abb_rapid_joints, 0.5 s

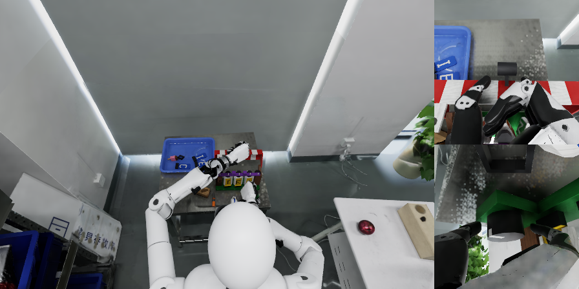R joints -38 -25 51 -119 103 -1 73, 471 -148 33, 44 -51 -74, 81 58 9, 59, tips -4 92 216, -4 170 206, -15 117 145, -33 120 143, -51 125 142. L joints -88 16 -73 -72 -81 -16 -8, 639 -65 209, 61 -2 -80, 1 -100 3, 45, tips 86 93 178, 88 166 183, 74 120 126, 90 121 117, 107 125 111. Camera -59 52 1117, 62 -1 -78, -1 -100 0
T_ROB_R: MoveAbsJ [-38.4,-24.6,50.6,-119.3,103.4,-1.3,73.1], vmax, fine, tool0;
T_ROB_R: g_MoveTo 58.8;
T_ROB_R: Set_thumb [-4.4,92.3,216.1];
T_ROB_R: Set_index [-4.1,170.0,206.4];
T_ROB_R: Set_middle [-15.4,116.6,145.2];
T_ROB_R: Set_ring [-33.1,120.2,143.4];
T_ROB_R: Set_little [-50.7,124.5,142.3];
T_ROB_L: MoveAbsJ [-87.7,15.7,-73.2,-72.2,-81.1,-15.7,-8.4], vmax, fine, tool0;
T_ROB_L: g_MoveTo 44.6;
T_ROB_L: Set_thumb [86.4,92.9,177.6];
T_ROB_L: Set_index [88.5,166.2,183.1];
T_ROB_L: Set_middle [74.3,120.1,126.2];
T_ROB_L: Set_ring [89.8,120.7,117.3];
T_ROB_L: Set_little [107.4,124.7,110.8];

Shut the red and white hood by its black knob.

T_ROB_R: MoveAbsJ [-41.0,-23.9,49.9,-123.4,100.7,-4.3,76.7], vmax, fine, tool0;
T_ROB_R: g_MoveTo 32.0;
T_ROB_R: Set_thumb [-4.5,106.6,213.3];
T_ROB_R: Set_index [-4.9,158.5,204.6];
T_ROB_L: g_MoveTo 50.4;
T_ROB_L: Set_thumb [86.4,93.4,177.5];
T_ROB_L: Set_index [88.4,166.0,183.1];
T_ROB_L: Set_little [107.3,124.7,110.8];
